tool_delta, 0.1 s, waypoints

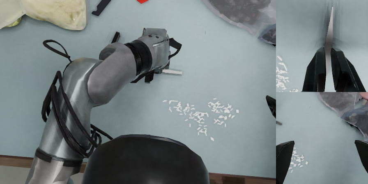R 305 521 95, -25 60 76, 95 1 31, 82. L 51 670 187, 10 100 -3, 11 2 99, 8. Camera 687, 0 98 18, 100 0 0

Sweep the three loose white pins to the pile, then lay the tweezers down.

R500500500500500500500 L502501505500501501492
